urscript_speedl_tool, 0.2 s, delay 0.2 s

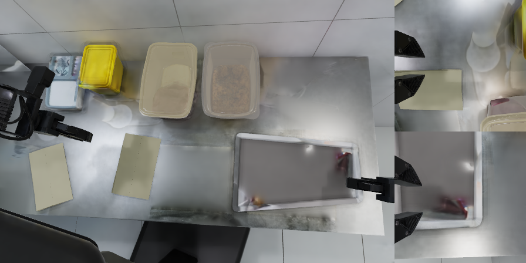R 353 790 46, -21 96 19, 97 23 -5, 40. L -424 715 180, 25 97 -5, 95 -25 -20, 26. Camera 870, -12 96 25, 99 12 0

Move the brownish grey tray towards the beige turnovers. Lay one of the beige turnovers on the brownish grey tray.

speedl(in_tool([0.007, 0.027, -0.004, 0.02, -0.10, 0.00]), a=5) # right
rq_move(181) # right
speedl(in_tool([-0.035, 0.049, 0.071, 0.25, 0.00, -0.09]), a=5) # left
rq_move(192) # left
